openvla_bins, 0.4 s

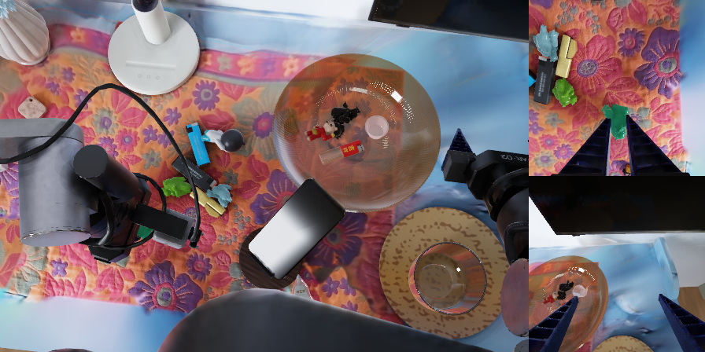R 303 -47 686, 9 -62 78, 99 12 -1, 103. L -189 82 812, 13 29 95, -30 92 -25, 21. Camera 878, 0 -26 -97

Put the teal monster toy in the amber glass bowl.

128 128 128 128 128 128 255 161 98 128 125 129 113 0
